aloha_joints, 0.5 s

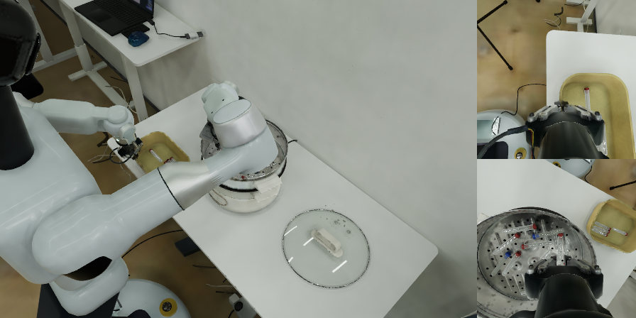R joints 44 77 -95 83 -20 32 -34, 533 54 201, 15 22 -96, -35 93 16, 19. L joints 54 -32 6 -115 -127 -43 -83, 336 350 48, 15 25 -96, 99 -2 15, 4. Camera 6 -626 1153, 43 49 -76, 75 -67 0
[0.941, -0.555, 0.106, -2.000, -2.222, -0.747, -1.449, 0.04, 0.773, 1.346, -1.664, 1.442, -0.349, 0.567, -0.592, 0.21]

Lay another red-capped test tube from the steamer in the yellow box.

[0.941, -0.555, 0.106, -2.000, -2.222, -0.747, -1.449, 0.00, 0.718, 1.361, -1.663, 1.408, -0.395, 0.554, -0.571, 0.19]
